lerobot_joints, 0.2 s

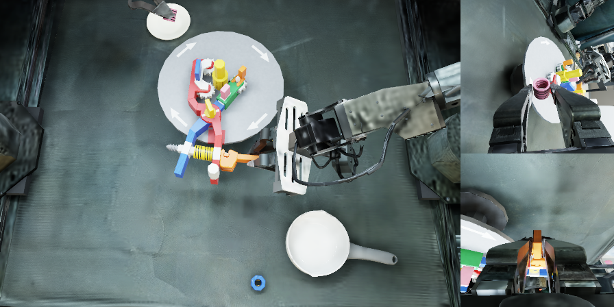R joints 10 -4 33 -14 32 -155, -50 -56 125, 4 50 -87, -100 7 0, 10. L joints 56 6 29 -73 61 55, 216 102 169, -26 -85 -46, -59 -24 77, 23. Camera -263 -23 776, 33 1 -95, 2 -100 0
{"right_j1.pos": 9.8, "right_j2.pos": -4.0, "right_j3.pos": 32.5, "right_j4.pos": -13.5, "right_j5.pos": 32.1, "right_j6.pos": -155.2, "right_grip.pos": 15, "left_j1.pos": 56.1, "left_j2.pos": 5.7, "left_j3.pos": 28.9, "left_j4.pos": -73.4, "left_j5.pos": 60.8, "left_j6.pos": 55.0, "left_grip.pos": 35}

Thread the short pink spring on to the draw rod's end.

{"right_j1.pos": 9.8, "right_j2.pos": -4.0, "right_j3.pos": 32.5, "right_j4.pos": -13.5, "right_j5.pos": 32.1, "right_j6.pos": -155.2, "right_grip.pos": 0, "left_j1.pos": 55.7, "left_j2.pos": -2.5, "left_j3.pos": 34.0, "left_j4.pos": -65.6, "left_j5.pos": 59.8, "left_j6.pos": 28.1, "left_grip.pos": 0}
